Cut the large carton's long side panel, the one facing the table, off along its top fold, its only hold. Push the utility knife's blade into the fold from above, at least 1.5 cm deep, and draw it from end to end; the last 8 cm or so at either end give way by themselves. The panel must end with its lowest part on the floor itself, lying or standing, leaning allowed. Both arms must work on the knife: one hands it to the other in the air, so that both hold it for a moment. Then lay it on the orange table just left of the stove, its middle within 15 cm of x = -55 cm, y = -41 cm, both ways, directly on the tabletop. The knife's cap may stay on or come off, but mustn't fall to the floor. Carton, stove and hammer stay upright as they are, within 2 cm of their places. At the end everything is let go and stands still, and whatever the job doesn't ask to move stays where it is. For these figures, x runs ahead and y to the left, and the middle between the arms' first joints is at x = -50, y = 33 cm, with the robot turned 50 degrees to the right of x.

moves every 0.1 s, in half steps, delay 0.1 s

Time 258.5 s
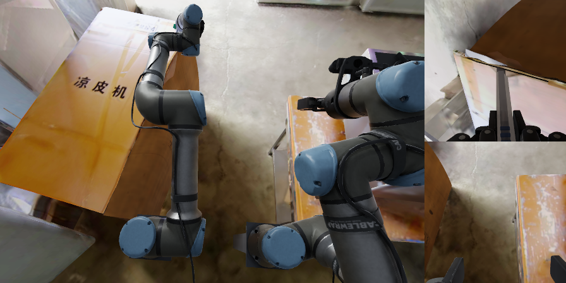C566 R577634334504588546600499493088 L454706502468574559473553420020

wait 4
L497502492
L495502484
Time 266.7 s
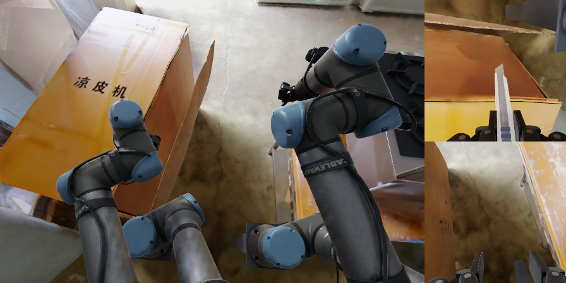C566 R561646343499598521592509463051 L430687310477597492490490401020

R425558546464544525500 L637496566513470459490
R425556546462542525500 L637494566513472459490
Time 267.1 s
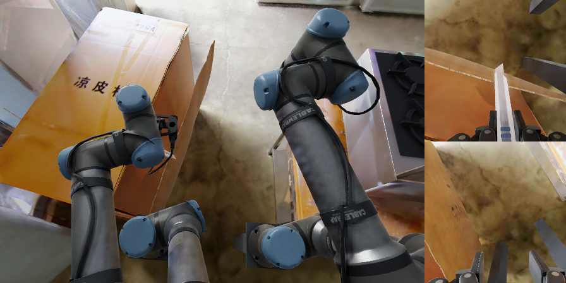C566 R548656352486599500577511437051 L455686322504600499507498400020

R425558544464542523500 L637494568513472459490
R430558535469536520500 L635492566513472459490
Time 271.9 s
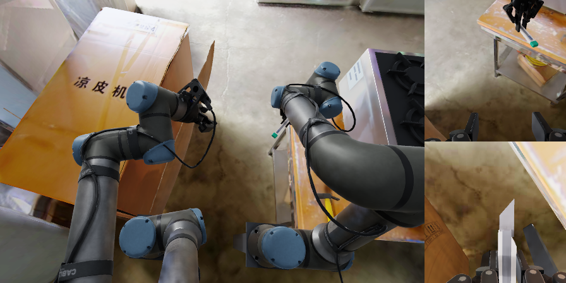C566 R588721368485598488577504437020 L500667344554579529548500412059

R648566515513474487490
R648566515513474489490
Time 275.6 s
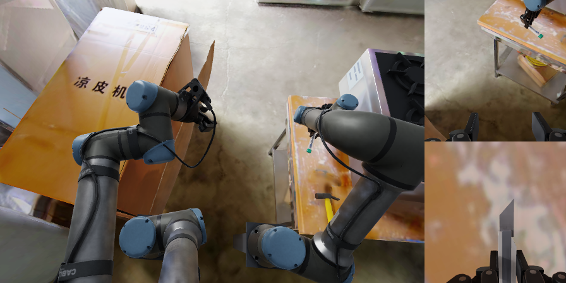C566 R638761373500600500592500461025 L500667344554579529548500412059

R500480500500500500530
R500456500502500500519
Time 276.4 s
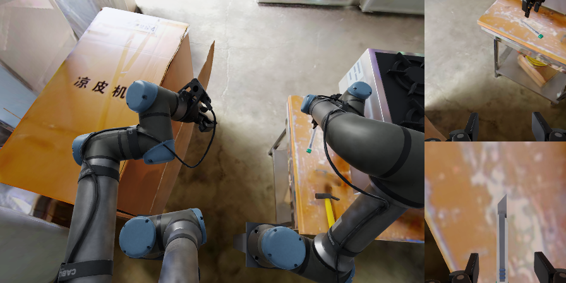C566 R638740373500600499592500461060 L500667344554579529548500412059

R500460502
R500482500
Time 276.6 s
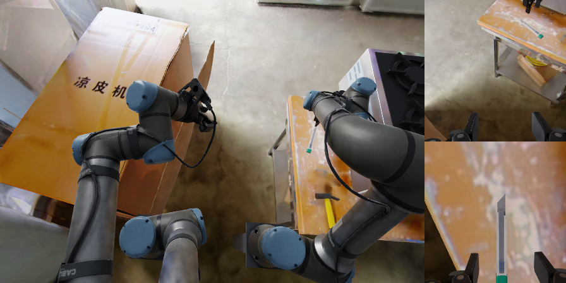C566 R638735373500600499592500461060 L500667344554579529548500412059

R500492500
hold
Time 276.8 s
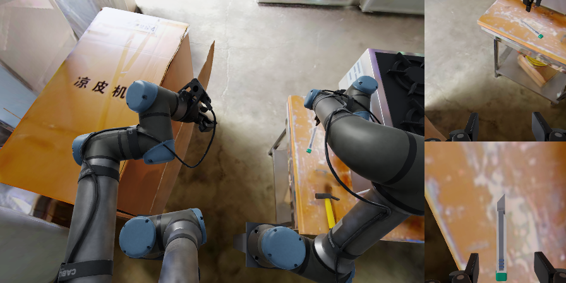C566 R638734373500600499592500461060 L500667344554579529548500412059

hold
hold
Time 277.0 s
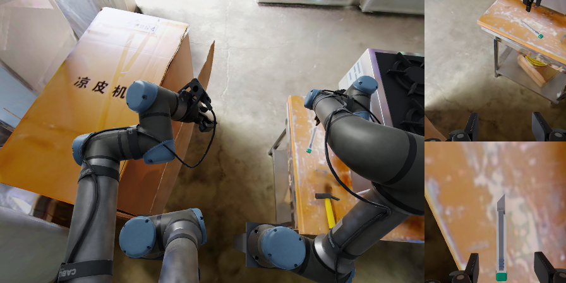C566 R638734373500600499592500461060 L500667344554579529548500412059

hold
hold
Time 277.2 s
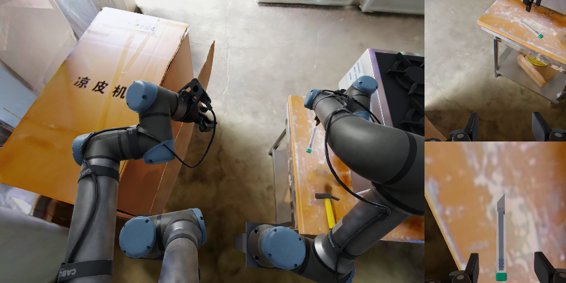C566 R638734373500600499592500461060 L500667344554579529548500412059

hold
hold
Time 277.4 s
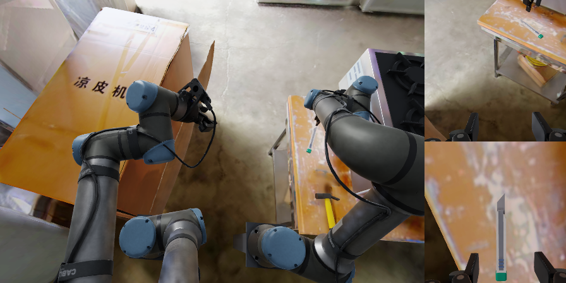C566 R638734373500600499592500461060 L500667344554579529548500412059

hold
hold
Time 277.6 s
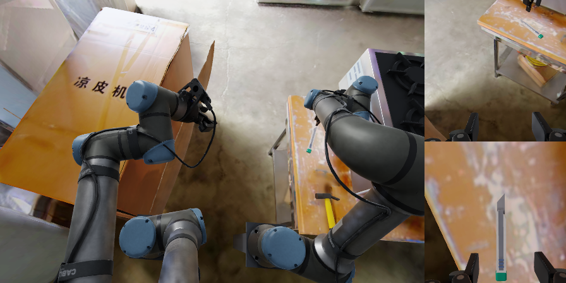C566 R638734373500600500592500461060 L500667344554579529548500412059

hold
hold
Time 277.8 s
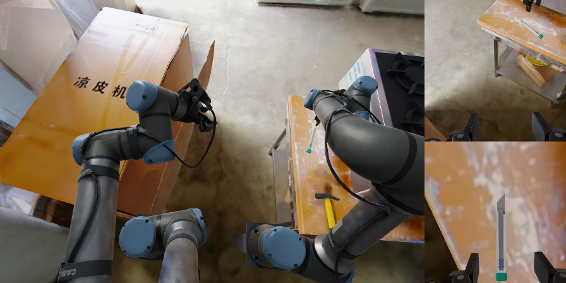C566 R638734373500600500592500461060 L500667344554579529548500412059

hold
hold
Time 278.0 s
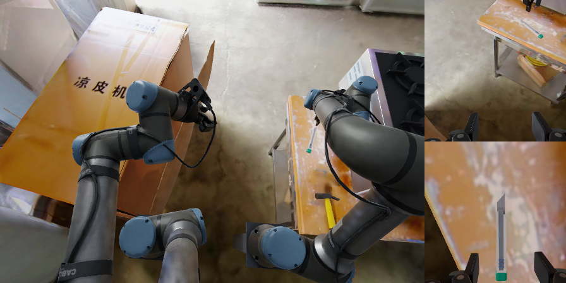C566 R638734373500600500592500461060 L500667344554579529548500412059

done
